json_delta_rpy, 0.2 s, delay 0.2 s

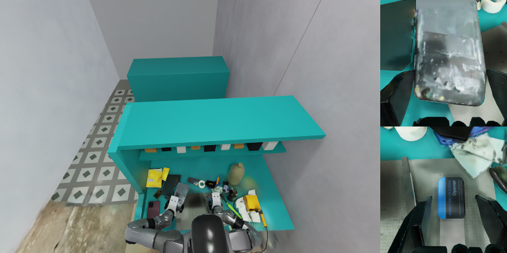R 242 -106 44, 63 0 -78, 0 -100 0, 48. L 240 135 81, 67 -31 -67, -42 -91 0, 76. Camera -60 63 1131, 67 -4 -74, -6 -100 -1

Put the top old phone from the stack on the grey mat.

{"right": {"grip": 0.59}, "left": {"position": {"x": -4.8, "y": -5.9, "z": -2.9}, "rotation": {"roll": -0.3, "pitch": 0.1, "yaw": -1.0}, "grip": 0.71}}
